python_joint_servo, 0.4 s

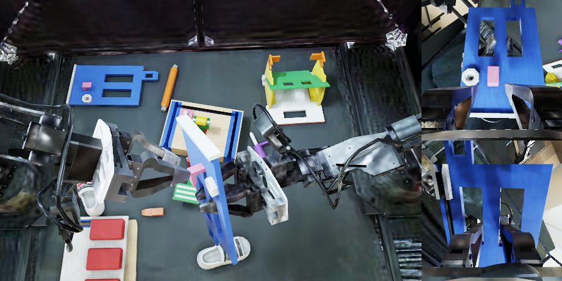R joints 12 -12 40 -3 -34 38, -112 -12 323, -25 97 7, -77 -24 59, 19. L joints -16 -16 3 14 48 116, -87 30 404, -6 -82 -57, 71 37 -60, 33. Camera -231 -17 837, 39 0 -92, -3 -100 -1
right.servo_j([0.215, -0.203, 0.705, -0.044, -0.589, 0.671])
right.gripper.move(0.019)
left.servo_j([-0.276, -0.272, 0.059, 0.241, 0.840, 2.027])
left.gripper.move(0.033)

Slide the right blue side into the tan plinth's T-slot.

right.servo_j([0.216, -0.204, 0.694, -0.036, -0.582, 0.663])
right.gripper.move(0.000)
left.servo_j([-0.270, -0.252, 0.034, 0.238, 0.848, 2.030])
